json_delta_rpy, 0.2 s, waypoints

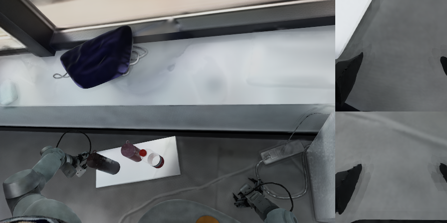R 314 -26 14, 29 62 -73, 91 -42 0, 92. L 99 764 24, 8 16 -98, -92 40 -1, 92. Camera 205 -144 1260, 23 42 -88, 41 -86 -31

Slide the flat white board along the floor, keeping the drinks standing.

{"right": {"position": {"x": -0.8, "y": -0.1, "z": -5.9}, "rotation": {"roll": -0.1, "pitch": 0.0, "yaw": 0.2}}, "left": {"position": {"x": -0.3, "y": 0.8, "z": -4.2}}}
